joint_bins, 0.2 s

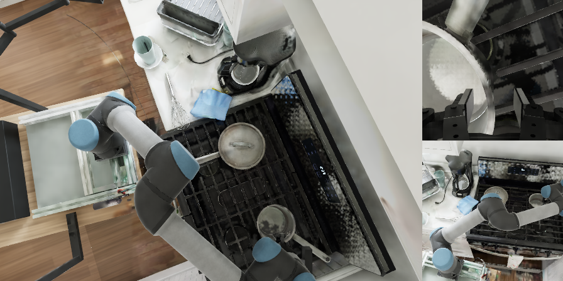R joints -235 -29 34 -88 -83 -41, 613 -590 100, 3 15 -99, -24 -96 -16, 40. Camera 427 -270 1092, 4 15 -99, 97 -25 0

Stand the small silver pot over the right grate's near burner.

128 128 128 128 128 128 121
